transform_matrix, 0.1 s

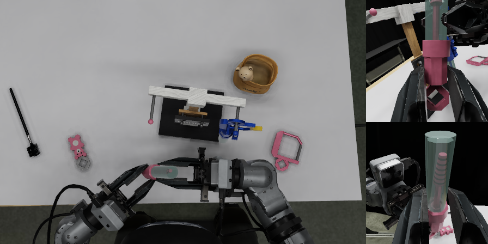R 176 34 202, 3 97 26, 100 -5 6, 20. L 176 63 159, 61 -78 11, -72 -61 -32, 22. Camera 109 0 1028, 18 0 -98, -1 -100 0
right matrix: -0.069 0.997 0.033 0.176 -0.257 -0.050 0.965 0.034 0.964 0.059 0.259 0.202; gripper: 0.020
left matrix: -0.320 -0.725 0.610 0.176 -0.113 -0.610 -0.784 0.063 0.941 -0.320 0.114 0.159; gripper: 0.022

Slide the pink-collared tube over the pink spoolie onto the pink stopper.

right matrix: -0.070 0.997 0.033 0.176 -0.257 -0.050 0.965 0.034 0.964 0.060 0.260 0.203; gripper: 0.000
left matrix: -0.306 -0.730 0.611 0.176 -0.119 -0.608 -0.785 0.064 0.945 -0.313 0.099 0.155; gripper: 0.000
